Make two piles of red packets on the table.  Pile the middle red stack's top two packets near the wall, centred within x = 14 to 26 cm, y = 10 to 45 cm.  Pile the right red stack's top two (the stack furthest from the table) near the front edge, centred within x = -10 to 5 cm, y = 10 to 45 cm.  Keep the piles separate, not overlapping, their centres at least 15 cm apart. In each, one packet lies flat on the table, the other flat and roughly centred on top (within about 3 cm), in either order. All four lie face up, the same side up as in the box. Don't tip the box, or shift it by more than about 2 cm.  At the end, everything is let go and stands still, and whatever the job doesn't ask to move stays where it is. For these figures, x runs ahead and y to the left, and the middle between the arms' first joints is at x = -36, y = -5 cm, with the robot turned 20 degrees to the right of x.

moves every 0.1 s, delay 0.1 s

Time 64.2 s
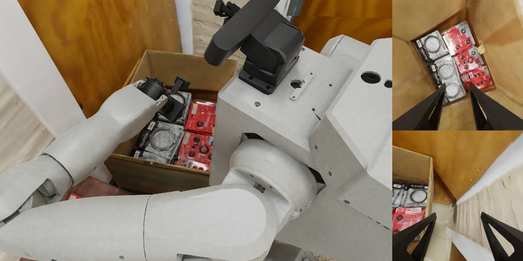C560 R519689479437563545527463589089e580725376 L480711396523593530578501438047e410640290

L514519517
L515519513498503501500
L513525514497503501500
L511531519498502502500
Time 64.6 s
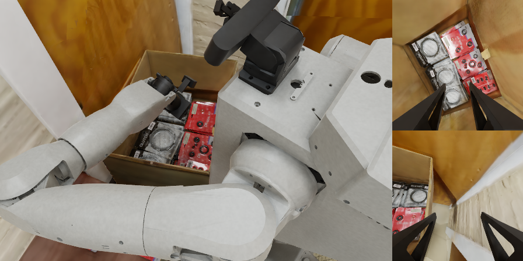C560 R519689479437563545527463589089e580725376 L484720403521594527577501436047e412644301

L514521513
L515522509498503501500
L512528511498503502500
L510534516499503502500e515523522
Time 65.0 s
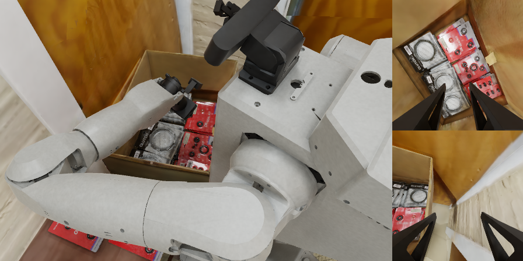C560 R519689479437563545527463589089e580725376 L488730408520595524575501434047e416649310

L513522511e512521513
L515524506498502500500
L514528510498502501500
L512531517499503502500
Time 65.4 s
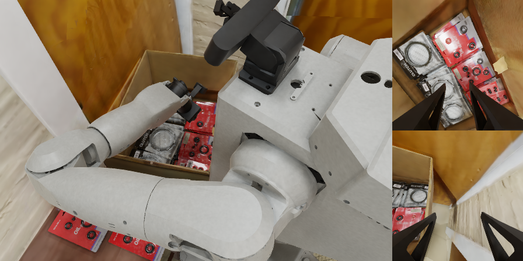C560 R519689479437563545527463589089e580725376 L492740412519596521573501431047e421655317

L513520512e514520513
L514523508498502500500e516524511
L513528507497502500500
L509530509497502502500
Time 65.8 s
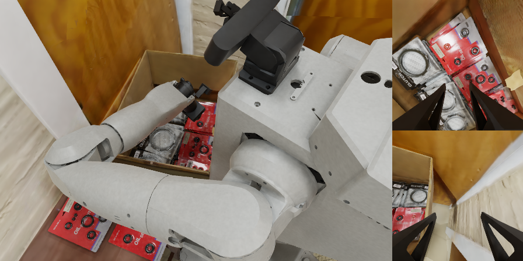C560 R519689479437563545527463589089e580725376 L496750417517597520571502429047e426662323

L513521510499503501500e517519512
L509509508e511518503
L507510504499500500500
L505514499
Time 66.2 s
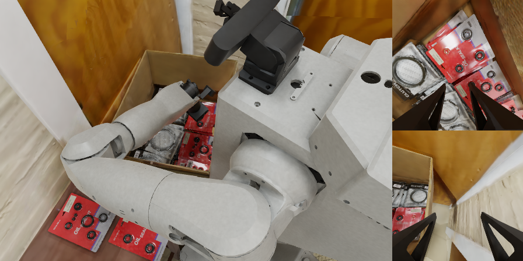C560 R519689479437563545527463589089e580725376 L499756421516597518568503427047e432667328

L503513503499501501500
L505509504
L506506504500501501500e509515500
L505506503e510518497
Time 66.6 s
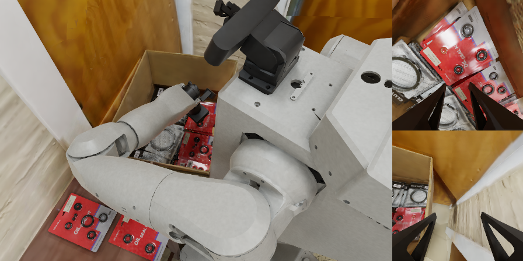C560 R519689479437563545527463589089e580725376 L500761422514598516568502426047e434669329

L505510500499500500500
L505511498
L502506502
L502501503
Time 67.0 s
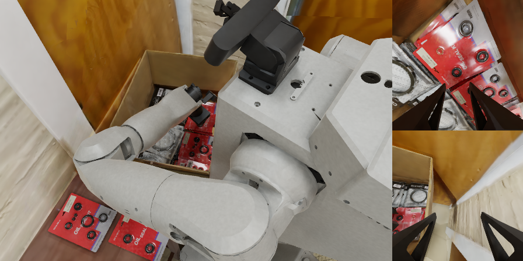C560 R519689479437563545527463589089e580725376 L501765421514598515568502426047e437674329

L501499502
L500499501
hold
L500507501499504502500
L500515502497507504500
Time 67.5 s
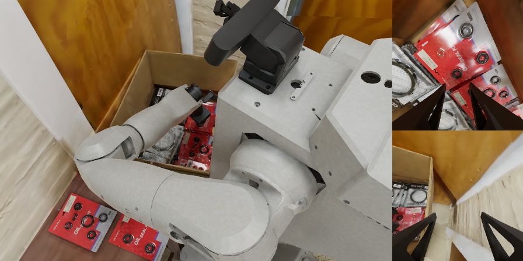C560 R519689479437563545527463589089e580725376 L502765422514598515567502426047e438674330

L501518504497506505500
L503516505498503505500
L504514501498501502500
L505512499
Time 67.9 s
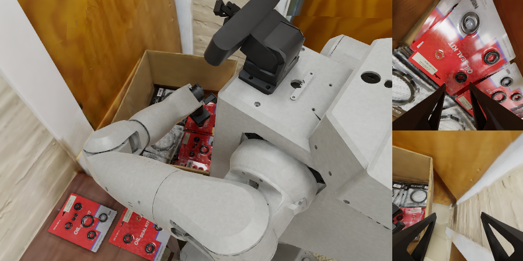C560 R519689479437563545527463589089e580725376 L501771424508599511562504421047e441675334

L502508499e508518492
L500507500e508519489
L504508497
L502510493
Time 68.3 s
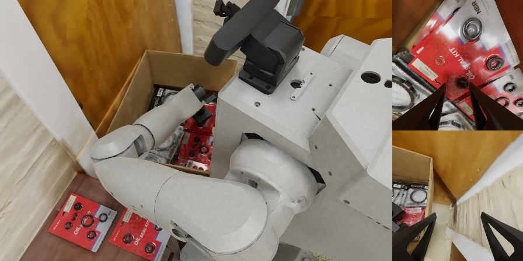C560 R519689479437563545527463589089e580725376 L503773425509599512561504421047e445680333

L498506498
L498504499e503507495
L499502499500500500460e503507495
L501502498500500500460
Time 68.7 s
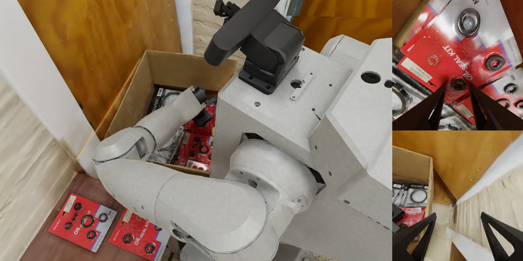C560 R519689479437563545527463589089e580725376 L502774425508599511561504421040e446682332

L500503496499500500468
L499502497499500500489
L499501498
L499501498
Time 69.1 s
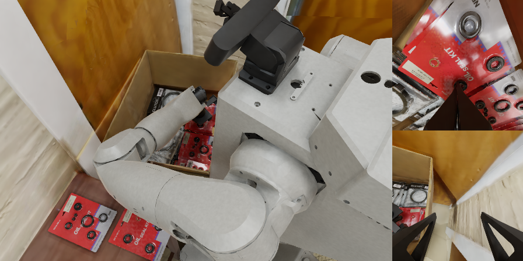C560 R519689479437563545527463589089e580725376 L503775425508599511561504421000e446682332

L500501498
L500498498
L500495499
L501489499501500499500
L501483502503500498500
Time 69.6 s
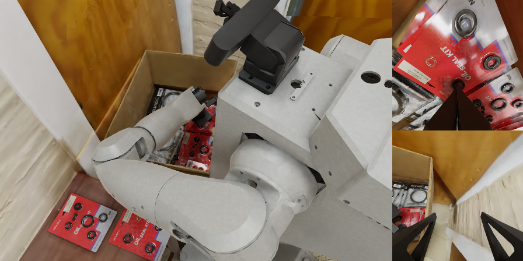C560 R519689479437563545527463589089e580725376 L503775423510599509561501421000e445681332

L499479503503500498500
L496478504503499499500
L495485505
L496492505
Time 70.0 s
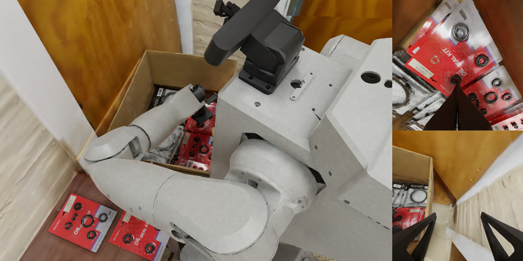C560 R519689479437563545527463589089e580725376 L504767423513598512562501422000e441678331

L497498503
hold
hold
L500499502
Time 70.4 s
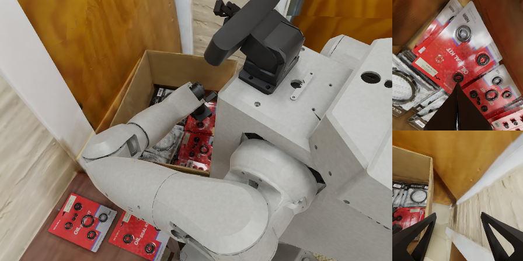C560 R519689479437563545527463589089e580725376 L503766424512598512562502422000e440676332

L499499502
hold
L498503497501500501540
L496506494502499501540
L496507492501499501538
L497506493500499500518
L500505498500500500506
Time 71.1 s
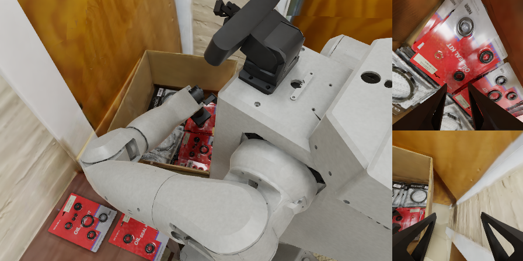C560 R519689479437563545527463589089e580725376 L501769422510598514563505422044e440677329

L502505500
L502506501500500501500
L501507501
L503505502
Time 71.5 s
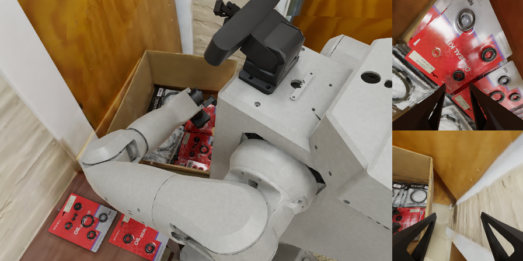C560 R519689479437563545527463589089e580725376 L500771421509599514563505423047e440678329

L503502501e504506499
L503500501e503505499
L503500499
L502499499
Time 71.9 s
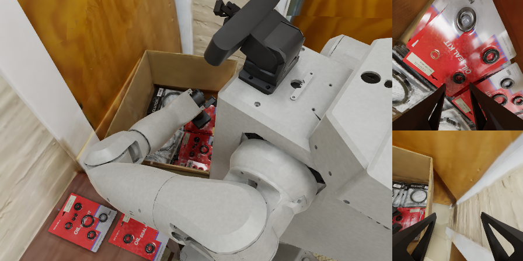C560 R519689479437563545527463589089e580725376 L501772422508598515562507422047e441680329

hold
hold
hold
L501500501499500500500
L502501501498500501500
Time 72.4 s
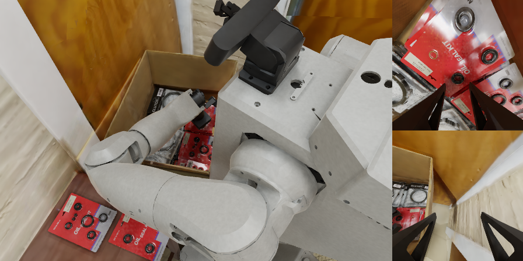C560 R519689479437563545527463589089e580725376 L501772421509599514563506422047e441680329

L502504502
L501504506
L500504506
L500506502e507514493
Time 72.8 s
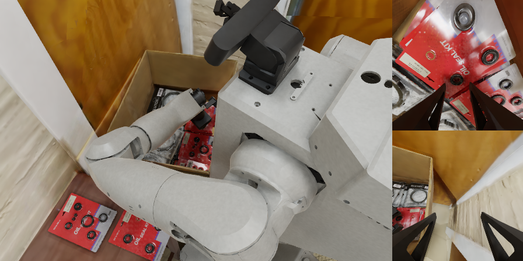C560 R519689479437563545527463589089e580725376 L502773421508599512563504422047e442678331

L502505501e507516492
L504507498
L501509495
L499505499
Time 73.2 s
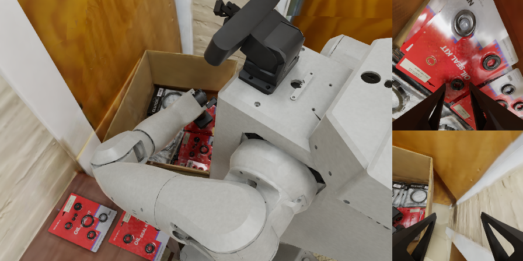C560 R519689479437563545527463589089e580725376 L503775422508599513562505422047e444682330

L500502501500500500460
L500500501501500500460e502504497
L500500501501500500468e501504497
L500500500500500500474
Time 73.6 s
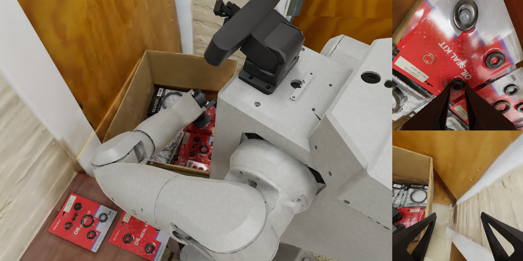C560 R519689479437563545527463589089e580725376 L502776423508599513563506422028e445683330

L500501499500500500474
L500500500500500500474
L500497500
L500494500
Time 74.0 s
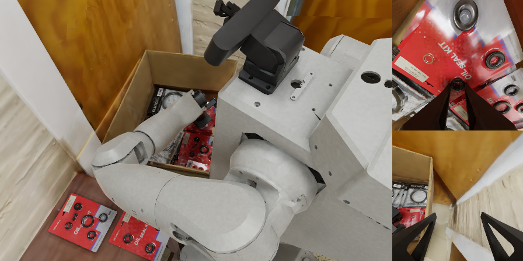C560 R519689479437563545527463589089e580725376 L502776422508599513563505422028e444683330

L502488500501500499490
L500481503503500499490
L499478503503500498490
L496478502502500498490
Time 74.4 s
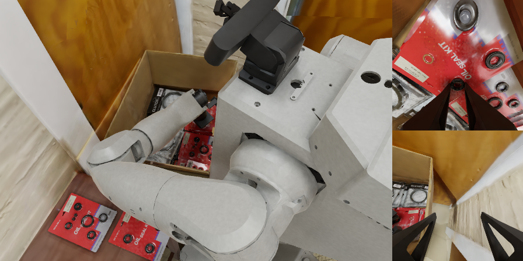C560 R519689479437563545527463589089e580725376 L504772421510598514562504422028e442680330

L496487502
L497494502
L500498501
hold
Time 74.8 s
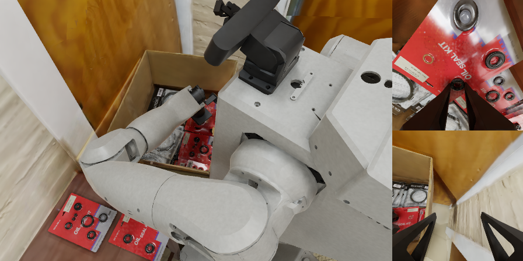C560 R519689479437563545527463589089e580725376 L503767422511598515563505422028e439677329

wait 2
L491493503
L481487506499500502490
L468476508498500503490
L459466512499500503490
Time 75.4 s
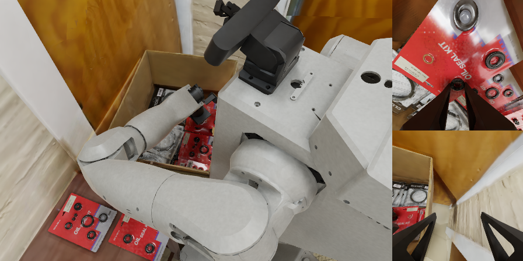C560 R519689479437563545527463589089e580725376 L500765422511598513562504422028e437674329

L459455501500501502490
L464451487501502501490
L474449474500504499490
L478450470500504498490
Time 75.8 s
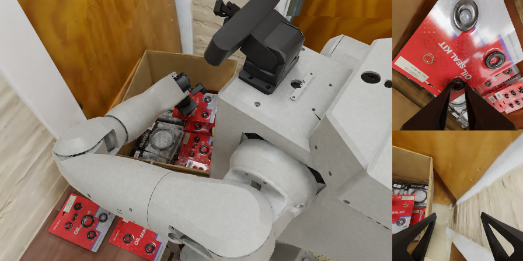C560 R519689479437563545527463589089e580725376 L487748420510599513560504420028e427659327

L481449468500504498490
L481449468501504498490
L481449468501505499490e478473460
L481448468500505499490e481474460
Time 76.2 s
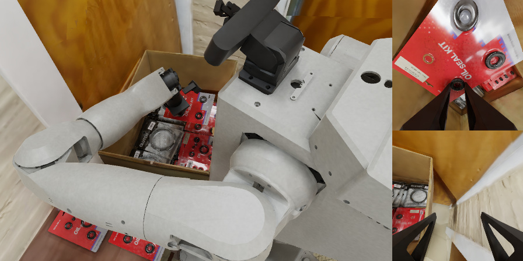C560 R519689479437563545527463589089e580725376 L481729407514598511554502416028e417645315

L480452467500504500490
L482456461498503501490
L479458459499503502490
L479462455498503503490e490476452
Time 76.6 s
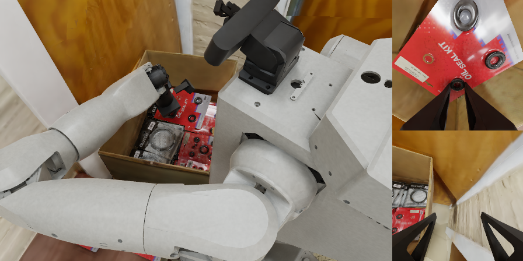C560 R519689479437563545527463589089e580725376 L475711393515598509549500413028e410634300

L480472459498502503490e494489454
L484486463499500503490
L487492463498500502490
L492493475
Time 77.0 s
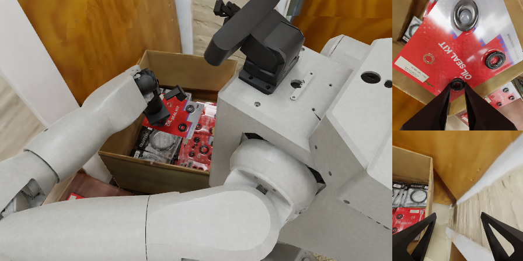C560 R519689479437563545527463589089e580725376 L469701377512599506547500412028e407627284

L490493477499501503490e501507473
L487495472499501505490e502511467
L491500461498499503490
L495504468497499500490
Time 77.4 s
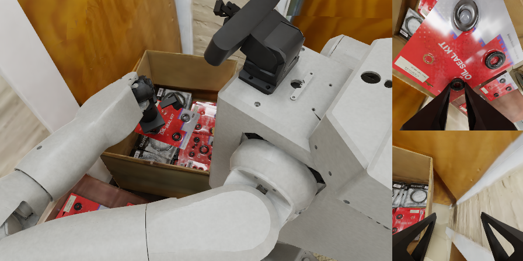C560 R519689479437563545527463589089e580725376 L465698368506600505545502411028e407627273

L491500474498499503490
L488498472498500505490e506508469
L488496466499500505490e508510461
L491502472499499503490
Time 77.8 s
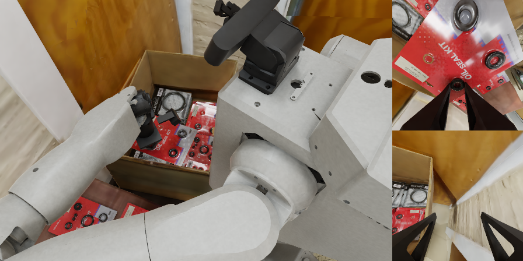C560 R519689479437563545527463589089e580725376 L461698356501600502545501410028e409627262

L493505468
L492500469e513511458
L489498465e519515448
L491503470e517515457
